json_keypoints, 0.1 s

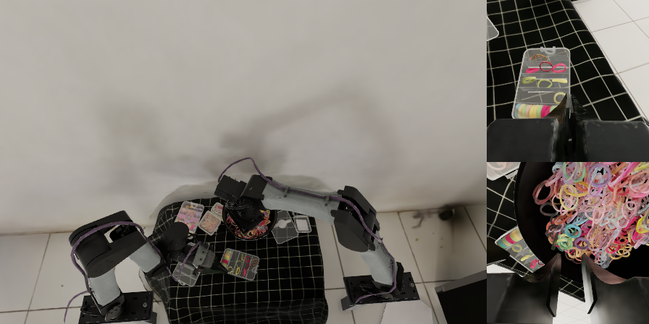R 197 -7 68, 10 16 -98, 55 -83 -8, 26. L 81 74 26, -34 -91 -24, -94 35 1, 1. Camera -137 14 993, 54 -2 -84, -7 -100 -2
{"right": {"points": [185.9, -26.7, 186.0, 184.6, 12.1, 70.2, 210.1, -26.4, 66.2]}, "left": {"points": [122.3, 183.3, 55.7, 71.6, 78.0, 26.4, 91.2, 70.7, 26.3]}}

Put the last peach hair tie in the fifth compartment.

{"right": {"points": [184.3, -29.5, 186.5, 182.7, 6.7, 69.8, 207.7, -31.8, 66.6]}, "left": {"points": [122.5, 183.2, 55.7, 72.2, 77.8, 26.4, 91.0, 70.8, 26.3]}}
